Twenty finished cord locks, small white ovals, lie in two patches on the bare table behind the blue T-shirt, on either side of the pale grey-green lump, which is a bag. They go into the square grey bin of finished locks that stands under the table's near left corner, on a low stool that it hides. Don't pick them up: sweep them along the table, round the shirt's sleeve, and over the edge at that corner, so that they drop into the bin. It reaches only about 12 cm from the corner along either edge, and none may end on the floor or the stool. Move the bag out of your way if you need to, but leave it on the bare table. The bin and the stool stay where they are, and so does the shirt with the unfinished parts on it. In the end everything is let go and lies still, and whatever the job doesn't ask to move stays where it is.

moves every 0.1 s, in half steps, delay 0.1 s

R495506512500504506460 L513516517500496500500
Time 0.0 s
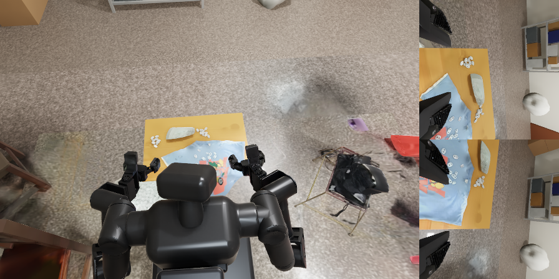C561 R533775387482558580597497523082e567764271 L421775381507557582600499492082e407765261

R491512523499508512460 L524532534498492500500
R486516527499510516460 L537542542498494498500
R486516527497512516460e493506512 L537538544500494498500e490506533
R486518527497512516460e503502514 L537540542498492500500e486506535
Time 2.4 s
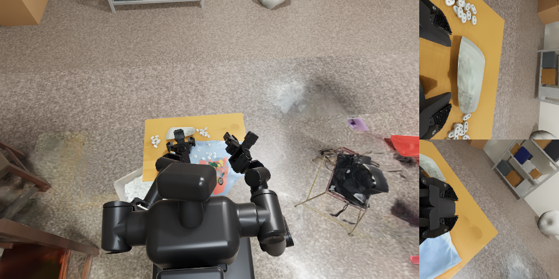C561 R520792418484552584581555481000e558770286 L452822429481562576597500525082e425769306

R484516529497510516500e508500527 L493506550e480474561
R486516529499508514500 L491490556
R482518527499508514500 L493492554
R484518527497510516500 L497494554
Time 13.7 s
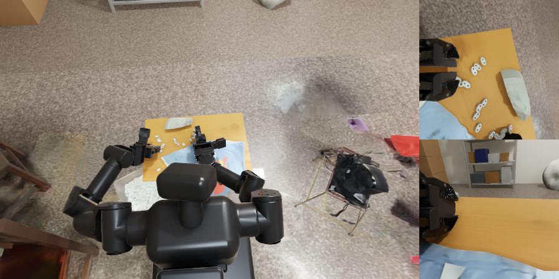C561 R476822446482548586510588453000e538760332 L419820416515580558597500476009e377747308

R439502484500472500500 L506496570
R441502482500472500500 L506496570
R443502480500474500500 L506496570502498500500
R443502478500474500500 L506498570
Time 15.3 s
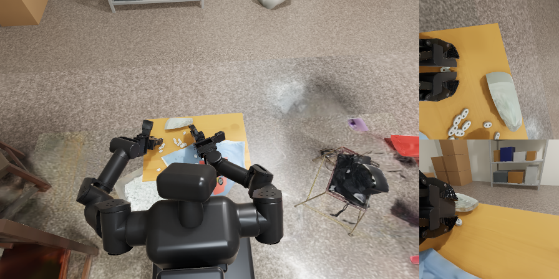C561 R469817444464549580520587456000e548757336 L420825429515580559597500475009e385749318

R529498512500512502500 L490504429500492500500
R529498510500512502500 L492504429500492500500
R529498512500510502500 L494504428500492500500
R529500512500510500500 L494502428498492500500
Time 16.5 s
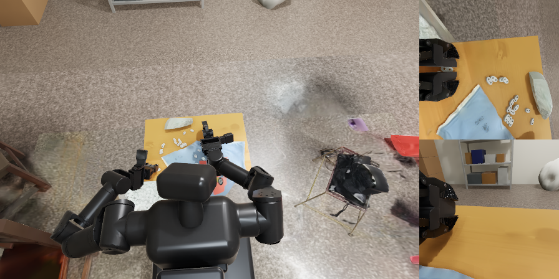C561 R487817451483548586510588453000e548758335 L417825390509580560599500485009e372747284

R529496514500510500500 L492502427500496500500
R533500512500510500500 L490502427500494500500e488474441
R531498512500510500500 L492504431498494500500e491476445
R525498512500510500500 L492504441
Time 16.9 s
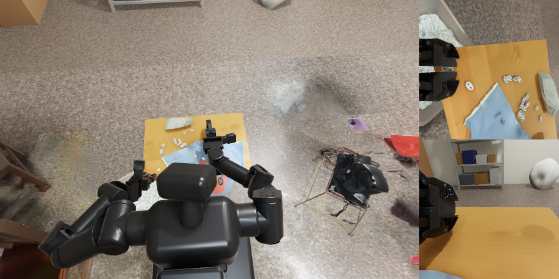C561 R493817453490548587506588452000e548757336 L415825375508580560599500487009e367741272

R519500509500508500500 L493502453498496500500
R508472504 L496472470500498500507
R502444502 L499442484500498500507
R496452506 L498454498502500500506
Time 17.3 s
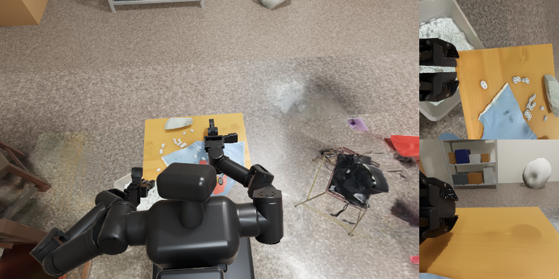C561 R497816454495549587504587451000e548757336 L414824366506580559599500490010e366736267

R494478504 L498484500
hold
hold
hold
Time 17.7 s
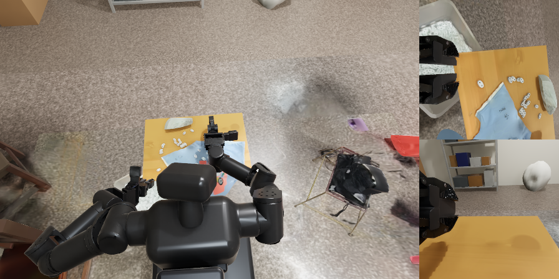C561 R497810455494548587504588452000e550756337 L414818366506580560600500490015e364733267

hold
R490504499500494502500 L510500527500502500494
R482508499500488500500 L521502551500502502494
R482508499500486500500 L526498572502500500495
R482506501500486500500 L530496572
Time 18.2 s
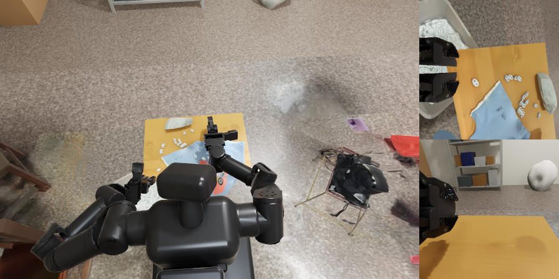C561 R495810454490548587505588452000e551756337 L416819370506580559599501489012e365736270

R482504503500484500500 L528498572502502500500
R480504503500484500500 L528500570
R482504503500486500500 L526498572
R480504503500486500500 L528498570500502500500
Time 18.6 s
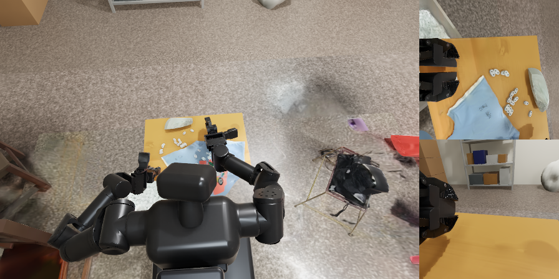C561 R491812454481549585510587452000e554755337 L421819383507580559599500488010e371747280

R482504503500484500500 L528498570
R484506503500484500500 L528498570
R484506503502486500500 L528498570502502500500
R482504503502486500500 L528498568
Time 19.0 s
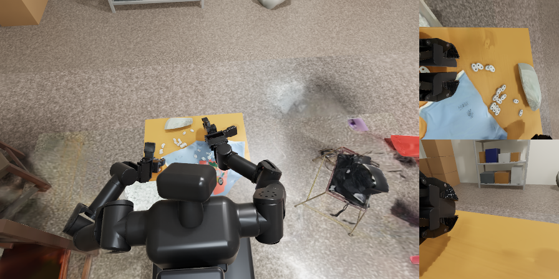C561 R486813454470549582516587454000e555753339 L427820397508580559599500487010e379753293

R482506501500486500500 L526498568500502500500
R484504505500486498500 L528500568500504498500
R484504503500484498500 L528498570e542510559
R482504503500484500500 L528498568e547508557
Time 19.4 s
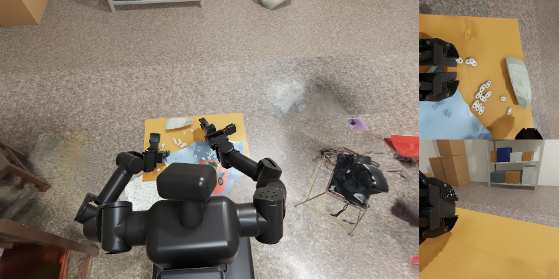C561 R482815454463549579520587456000e556752340 L431820409509580559599500485010e385756303

R484506503500486500500 L532498568
R484506503500486500500 L528498568502502500500
R478504503502486500500 L528500566
R478504503502486500500 L528498566500504500500
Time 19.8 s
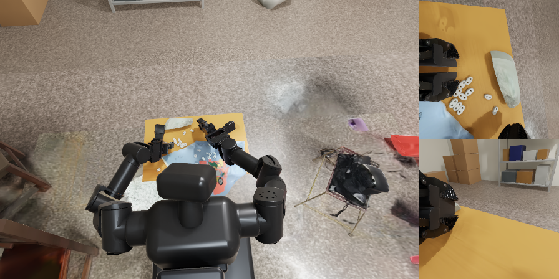C561 R479816454455549574525587458000e555750343 L436821422510580559599500484009e393756314

R478506503500484500500 L528496568
R480504503500484500500 L528496570
R482502505500486500500 L530498568
R480504503500486500500 L530498568500502502500
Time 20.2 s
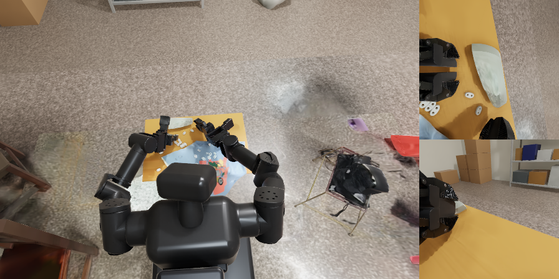C561 R474817454446549569530587462000e552748346 L442821436511580559599499483009e401753327

R486518501500492500500 L516512541
R494532502 L505526512
R490528493 L497528490500504500500
R485514489 L497518482
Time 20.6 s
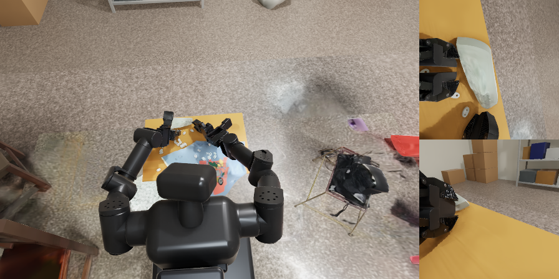C561 R471821454442549566532587463000e547746348 L445824442511580559598500482009e406750333

R463502482500496500500 L482506467500508502500
R442502468 L473504448500512502500
R430502464500502502500 L462506440498512500500
R432502462500508502500 L460508439498508500500
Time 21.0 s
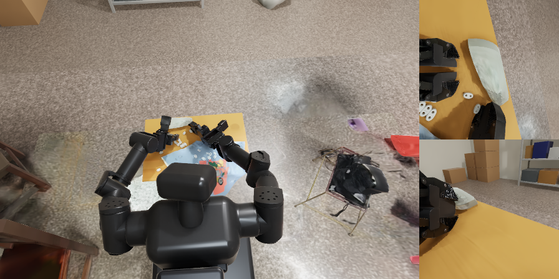C561 R465822451443549566532587464000e544748347 L441825435515580559597500475009e399752327

R433502456500498502500 L457504443500500500500
R435502452500486502500 L457504443
R449502453500488500500 L457504443498492500500
R451502447498492500500 L457504443498488500500
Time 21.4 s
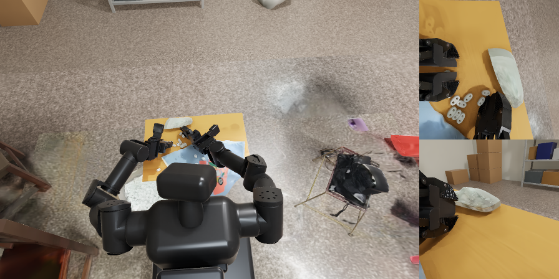C561 R453822443441548565532588465000e542751344 L433825425515580559597500475009e389753317

R478480467 L464504440498486496500
R512456497 L464502440498484492500
R547462523502514500500 L466502438498480492500
R555476523502524502500 L468502438498476496500e494518428
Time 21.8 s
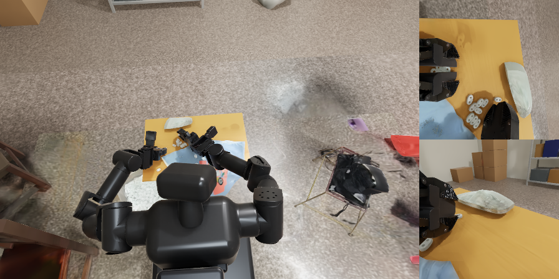C561 R451820437439550562534587464000e546752343 L426825415512580559599497484009e384754306

R555496513500526502500 L472504434498474498500e505522426
R561500516500528500500 L476504432498472498500
R563496520500528500500 L480506431498474502500
R561496518500526502500 L484506431498474506500
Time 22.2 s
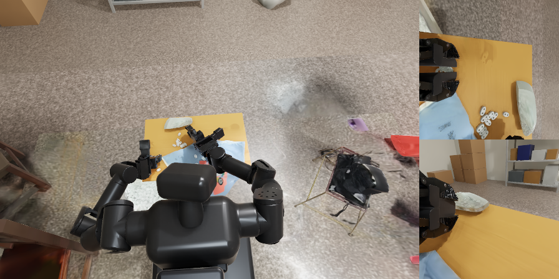C561 R464817443454549574526587459000e551754339 L419825401500580560600496504009e383757291

R565498520500528502500 L490506431500480506500
R563498520500528500500 L494504432500484504500
R561498518500528500500 L492504429498494502500
R557494518502528502500 L494504430498502500500
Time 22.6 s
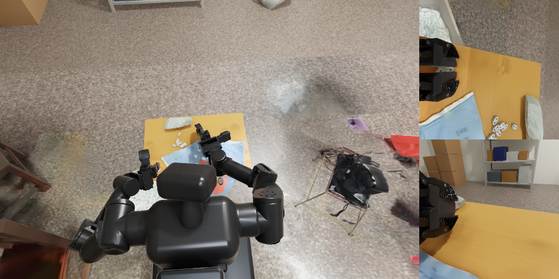C561 R478817447470549582518587454000e552756336 L417825388489579560598500518009e384758278

R559496518502528502500 L492504429498514500500
R561496520500528500500 L496504428498522500500
R559498520500526500500 L494504432500526502500e455446451
R549498517500522502500 L498504440500526502500e462448460
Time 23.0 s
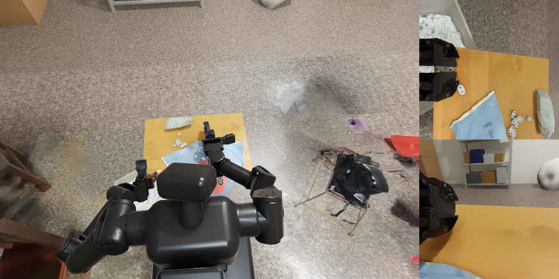C561 R490817450486549586508587452000e550758335 L416825375496580560600499507009e377750268

R539500512500518502500 L495504452498522502500
R520472507500510500500 L496472470498510502507
R504446502 L497442482498502500507
R496452504 L500454496500500500506
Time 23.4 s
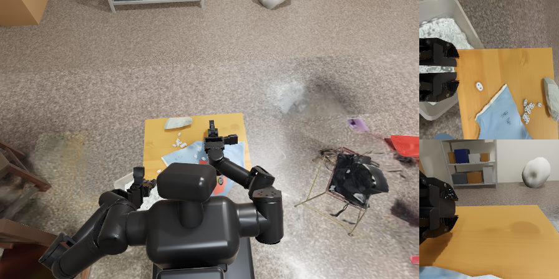C561 R497814452495550587503587451000e549758335 L416822367503580560600500495012e371742263

R496478504 L496486500
hold
hold
hold
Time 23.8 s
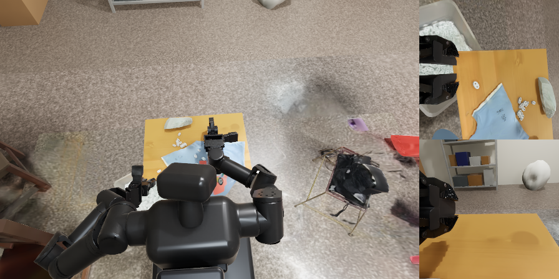C561 R497810452495549587503587452000e550757335 L415818366503580560600501495016e369740263

hold
hold
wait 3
R517492481500500500540 L515500523500510500493
R536486462500500500540 L527502546500520500493
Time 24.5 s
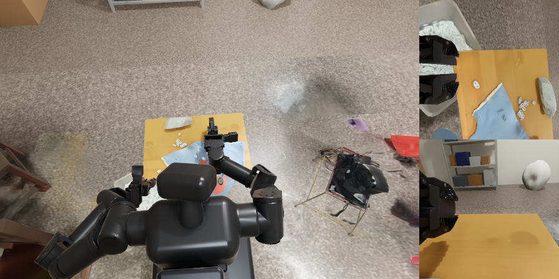C561 R497810452495549587503587452003e551757335 L416818367503580559600500494015e369740265

R530490466500500500540 L532498562502522500495
R509494479500498502540 L530498564502522500500
R501494486502498502540 L534498564502522500500
R511496489500500500536 L532498564502522500500
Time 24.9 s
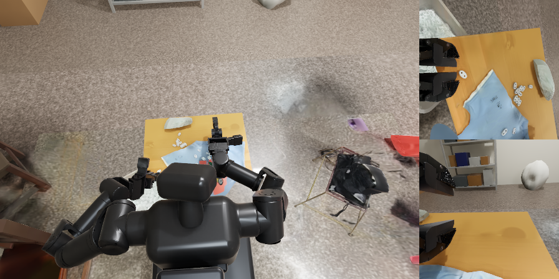C561 R502808446494549587503587451053e558758332 L423819377513580558598500478010e370744276

R511496491500500500523 L536498564502522500500
R510492493502500500511 L532498564502522500500
R509496489 L534498564502522500500
R509494489 L532498562502522500500
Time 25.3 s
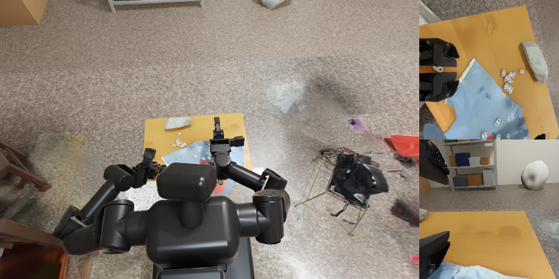C561 R504807444494549587503587452082e561758330 L430819389522580555593500463010e373748289

R511494491 L534498562502522500500
R511496491 L532500562502520502500
R511496491 L534500562500522502500
R511494491 L534498560500522500500
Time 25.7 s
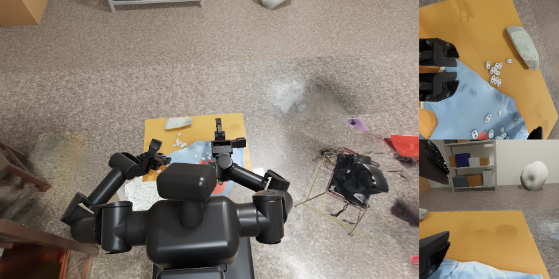C561 R506806442494548587503588452083e564758329 L437820400531580551586500449010e376749302

R511494491 L530498564502522500500
R511494491 L532500562502522500500
R511496491 L534500562502522502500
R511494491 L534498562502522502500
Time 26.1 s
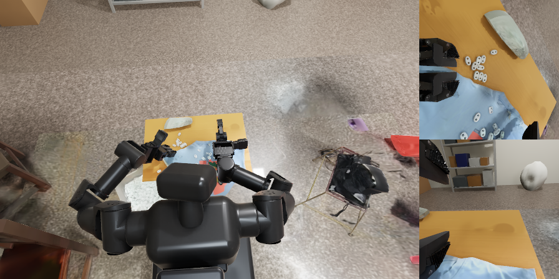C561 R508806440494548587503588452083e566758328 L443820410538580547578499437010e380748313

R511494491 L534498562500522500500
R511494491 L532500560500522500500
R511496489 L530500562502522502500
R511494491 L530500560502522502500
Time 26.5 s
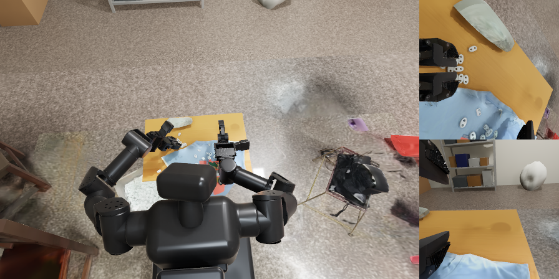C561 R510805438494548587503588452083e569757326 L452820423546580539565499424010e389744328

R511494491 L532500560502520500500
R513494491 L532500560500520500500
R511496491 L532500560500522502500
R511494491 L530498562502522502500
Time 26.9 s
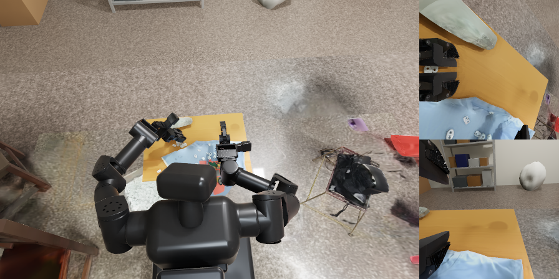C561 R512804436494548587503588452083e571757325 L458821433551580532555499416010e399740338

R511494491 L514514537502512502500
R513494491 L497532512
R511494491 L482532493498502502500
R511494491 L481520487
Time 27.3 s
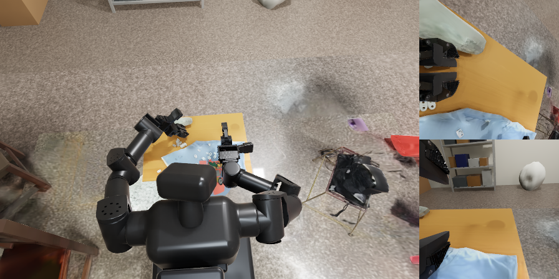C561 R514803434494548587503588452083e574757323 L461824441553580528546501411010e412736346

R511494491 L463510478500506500500
R511494491 L446506469500510500500
R511494491 L434508464498494500500
R511494491e507504484 L438506466498480500500
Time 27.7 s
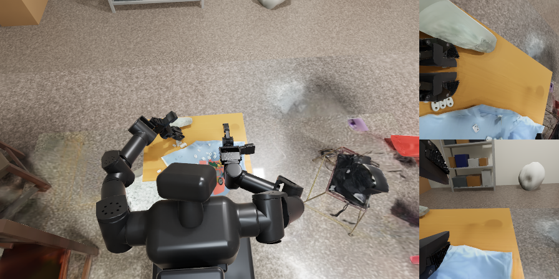C561 R516803431494548587503588452083e576756321 L454825437554580527544501410010e406738343

R513494491e507504482 L444504459498476500500
R511496491 L444504459500476500500
R511496491 L447504455500476500500
R511494491 L449504453498478498500
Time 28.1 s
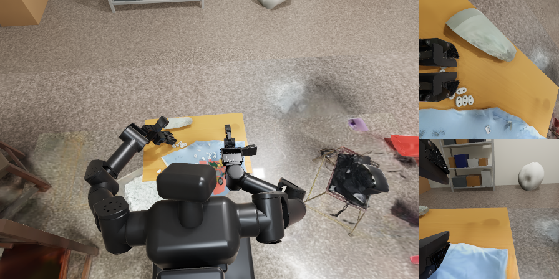C561 R518802430494548587503588452083e577756319 L444825432549580534556501417010e392740334

R513494491 L451504451498478498500
R511492491 L449504451498478500500
R511494491 L455504447498478500500
R511494491 L455504445500476500500
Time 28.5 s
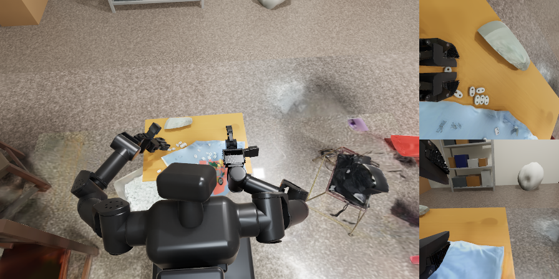C561 R520801427494548587503588452083e580756317 L433825422542580543570500429010e381742321

R513494491 L457504443500474500500
R511494491 L458504441498474500500
R510494493 L462502440498472498500e478514429
R510494493 L462504438498468498500e483516425
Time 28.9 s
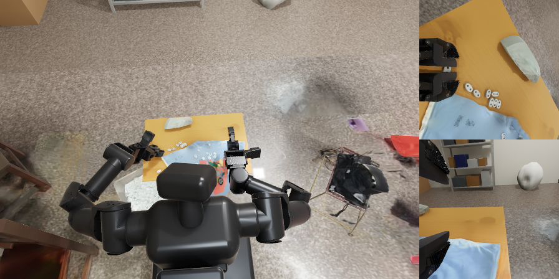C561 R522801425494549587503587452083e582755316 L424825412534580550583501444010e374743309

R513492491 L468506436498466498500
R513494491 L470504434498466500500
R511494491 L476504432498466500500
R511494491 L482504431500468500500
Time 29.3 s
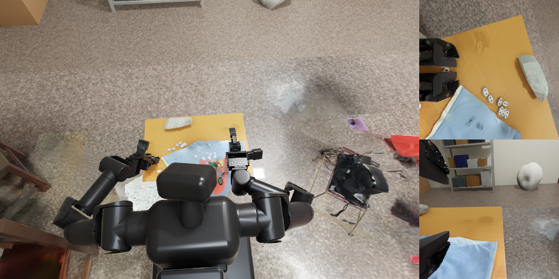C561 R524800423494548587503587452082e584754314 L418825400520580557594501465010e371745295

R511494491 L486504429500470498500
R511494491 L490504427498472498500
R511494491 L490504429498476500500
R511494491 L494504430498480500500
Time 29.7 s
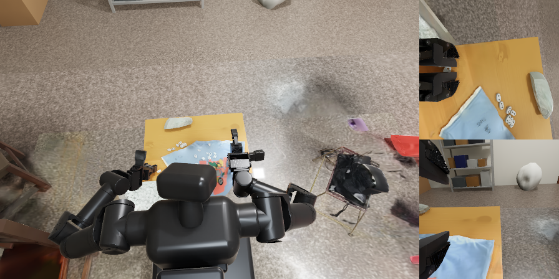C561 R525799421494548587503588452082e586753312 L415825387508580560599500486010e371746282

R513494491 L494504428498484500500
R511494491 L494504428498488500500e500486436
R510496493 L494504434e496478442
R508496493 L494504441500500500500
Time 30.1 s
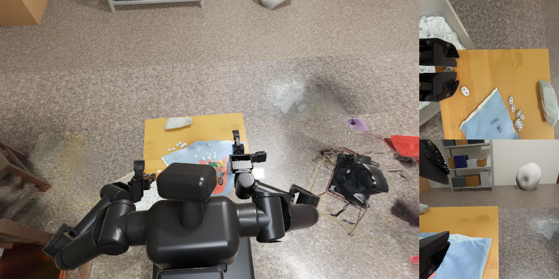C561 R528798419494548587503588452082e589752311 L414825374502580560600500496010e370744271

R508496495 L493502455
R504466498 L496472470500502500506
R502436500 L499442482500500500506
R498444506 L498454496500500500505
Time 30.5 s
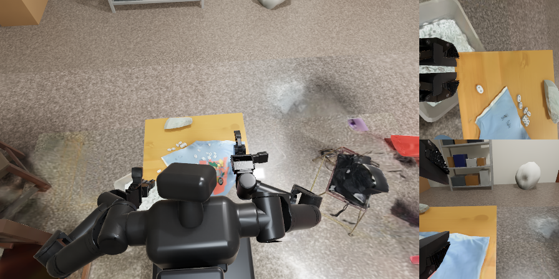C561 R529795418495549587503587451082e590750310 L414822366502580560600500496012e368738265

R496478504e498502496 L500484498
Re497508492
hold
hold
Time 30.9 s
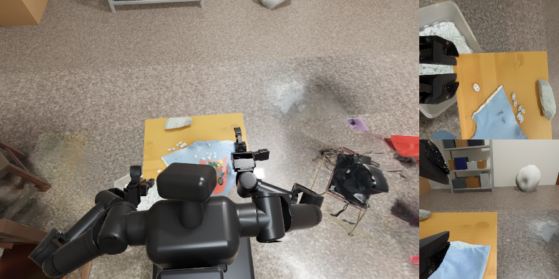C561 R529790418494548587503588452082e591749311 L414818366503580560600500496015e366736265

hold
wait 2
L513502519500508500494
L526504540500514500494
L531502554502516500495
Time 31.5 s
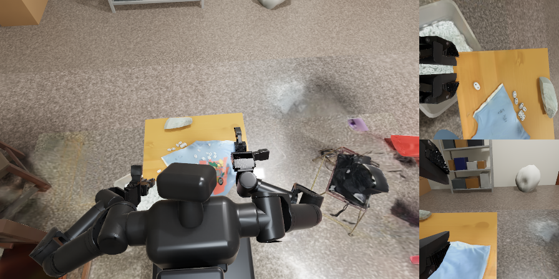C561 R529790418494548587503588452082e591749311 L415819368505581559600500492013e366737267

L533502556502516500500
L535502554502516500500
L535502556502516498500
L535502556502516498500
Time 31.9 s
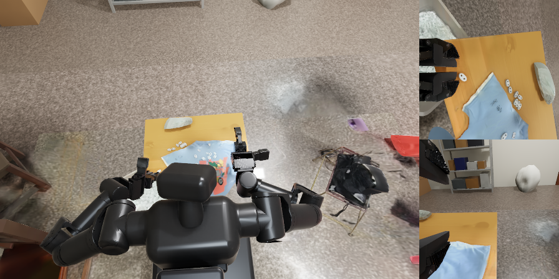C561 R529790418494548587503588452082e591749311 L422820377511580558598500481009e368743277

L533502556502516500500
L535502554502516500500
L535502554502516500500
L522516533502510500500
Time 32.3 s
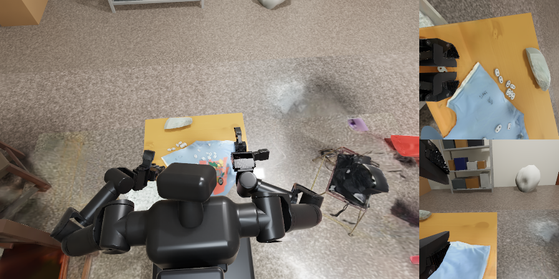C561 R529790418494548587503588452082e591750311 L428821387518580557595500470009e372747286

L507528512
L497528488498498500500
L493516480
L486506465500502500500
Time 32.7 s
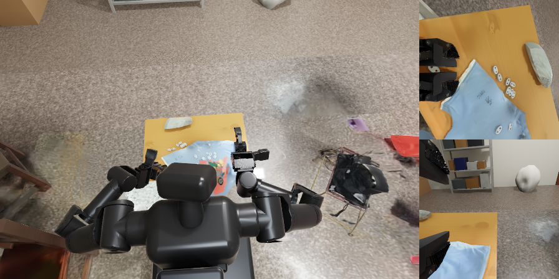C561 R529790418494548587503588452082e591750311 L429825389519580557595500468009e373748288

L479502457500508500500e472470462
L471504448
L469502452500500500500
L473504448500488500500
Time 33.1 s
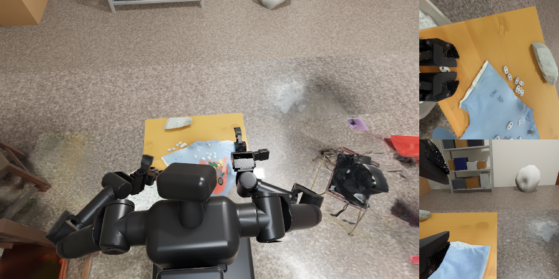C561 R529790418494548587503588452082e591750311 L425825381521580557594500465009e369743281

L477504446500478500500
L485504443498490498500
L489504447498504498500
L490502463498506500500
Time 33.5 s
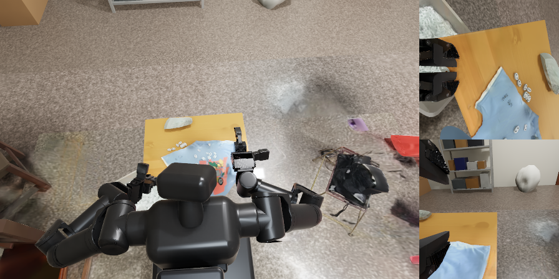C561 R529790418494548587503588452082e591750311 L421825371517580558596500473009e365737274

L497472478498504502507
L501442486500502500507
L500454498502500500506e488474493
L500486498e500498492
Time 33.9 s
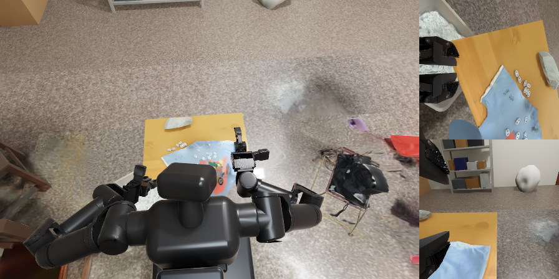C561 R529790418494548587503588452082e591750311 L420820367518580557596500470013e361730272

hold
hold
hold
hold
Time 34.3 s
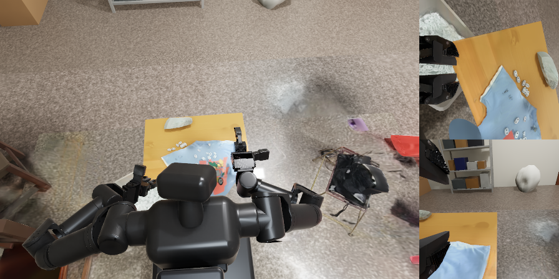C561 R529790418494548587503588452082e591750311 L420818366517580557596500471016e361730272

hold
L515502521500508500494
L531502542500516500494
L538498560502518500495
L540496563502518500500
